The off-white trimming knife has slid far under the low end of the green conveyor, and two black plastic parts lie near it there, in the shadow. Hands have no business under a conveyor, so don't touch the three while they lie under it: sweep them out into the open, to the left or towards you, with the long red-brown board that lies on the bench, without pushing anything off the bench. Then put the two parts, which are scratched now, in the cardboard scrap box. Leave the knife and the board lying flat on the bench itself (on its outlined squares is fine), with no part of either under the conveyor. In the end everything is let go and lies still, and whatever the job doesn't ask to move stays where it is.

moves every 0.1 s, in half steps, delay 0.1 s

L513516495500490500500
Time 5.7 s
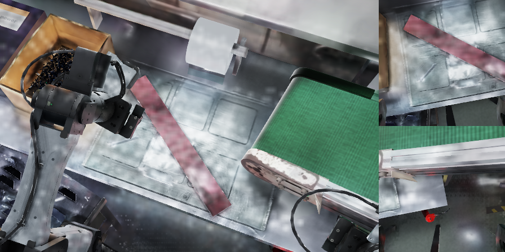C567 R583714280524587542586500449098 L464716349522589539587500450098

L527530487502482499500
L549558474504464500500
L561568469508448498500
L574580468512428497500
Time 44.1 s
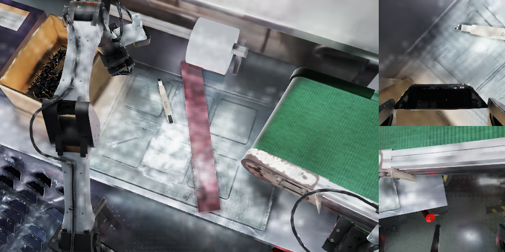C567 R583714280525587542586500449098 L455758405523596513545502410081

L373442472497460495500
L366466476496464498500
L364476482499466498500
L385496489502474499500
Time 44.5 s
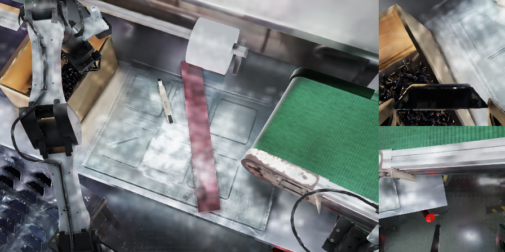C567 R583714280525587542586500449098 L432752403521596516563499423081

L404528494498480501500
L440564496497488502500
L463580503499494503500
L482576508
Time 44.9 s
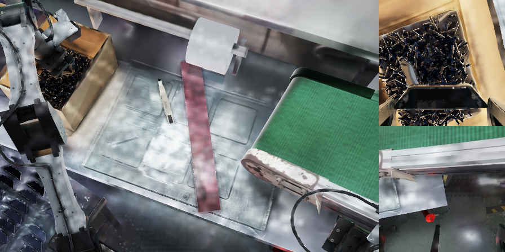C567 R583714280525587542586500449098 L417760400520597514573495432081

L484546521512502509500
L487512526518502511500
L489496520517502509500
L491488512513502506500
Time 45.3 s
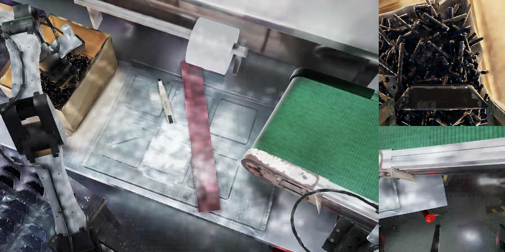C567 R583714280525587542586500449098 L416772401519597512573494432081

L492486507510502506500
L495484503507502505500
L497484499506502503500
L496482498505502504500
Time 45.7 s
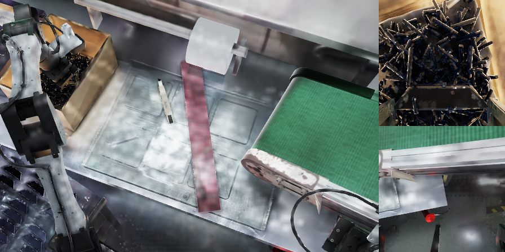C567 R583714280525587542586500449098 L415773402518597515573497432081

L498482497505502504500
L498482497
L498482497
L497484499
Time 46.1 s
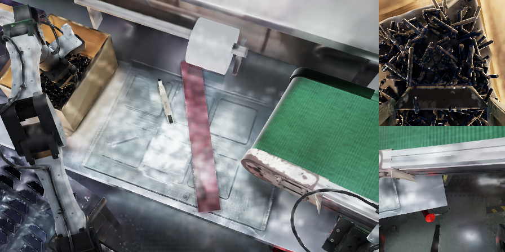C567 R583714280525587542586500449098 L415772402517597516573498431081

L500488500
L500492500
hold
hold
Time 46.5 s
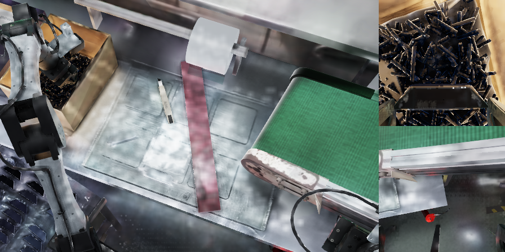C567 R583714280525587542586500449098 L415771402516597517573500431081

hold
hold
L500500500500500500514
L500500500500500500514
L500500500500500500510
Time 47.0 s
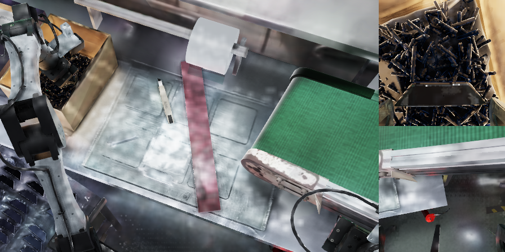C567 R583714280525587542586500449098 L415771402516597517573500431089

hold
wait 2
L500482500501498497500
L501464502501496497500
L503428498504490495500
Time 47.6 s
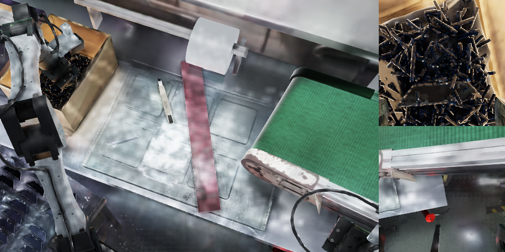C567 R583714280525587542586500449098 L415770402516597517573500431094

L507400496508486493500
L522384474507478489500
L536370458510472485500
L551374440512466484500
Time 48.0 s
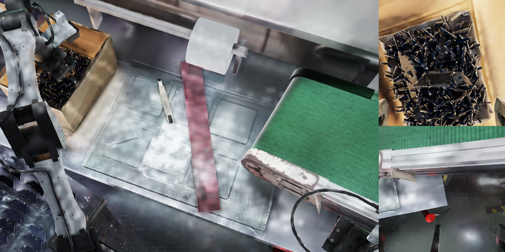C567 R583714280525587542586500449098 L415756401516596523576503436094

L560390435511462482500
L557426443506466483500
L551452464504472484500
L530486487502480487500
